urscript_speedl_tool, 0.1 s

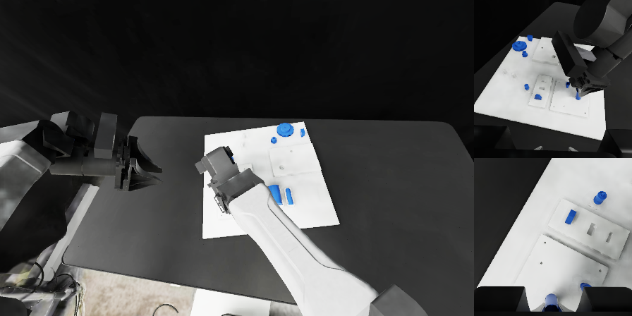R -71 551 205, -24 88 41, 86 0 51, 13. L -252 421 237, 81 56 19, 25 -2 -97, 31. Camera 598, -10 83 55, 99 12 0

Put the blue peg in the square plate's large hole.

speedl(in_tool([-0.003, 0.001, -0.006, 0.00, 0.11, 0.00]), a=5) # right
rq_move(255) # right
speedl(in_tool([0.000, 0.000, 0.000, 0.00, 0.00, 0.00]), a=5) # left
rq_move(145) # left
